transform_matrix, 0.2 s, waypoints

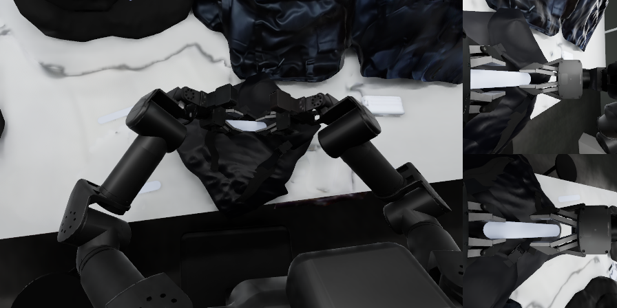R 440 -23 163, 5 61 -79, 100 -9 0, 29. L 447 52 177, -7 -76 -64, -100 9 0, 46. Camera 168 166 955, 23 -11 -97, -7 -99 10
right matrix: 0.074 0.996 0.054 0.440 0.785 -0.092 0.612 -0.023 0.615 -0.003 -0.789 0.163; gripper: 0.029
left matrix: -0.053 -0.996 -0.068 0.447 -0.638 0.086 -0.765 0.052 0.768 0.003 -0.641 0.177; gripper: 0.046

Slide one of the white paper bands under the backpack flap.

right matrix: 0.073 0.996 0.054 0.440 0.784 -0.091 0.614 -0.023 0.616 -0.002 -0.788 0.163; gripper: 0.022
left matrix: -0.054 -0.996 -0.067 0.447 -0.638 0.086 -0.765 0.053 0.768 0.002 -0.640 0.179; gripper: 0.047
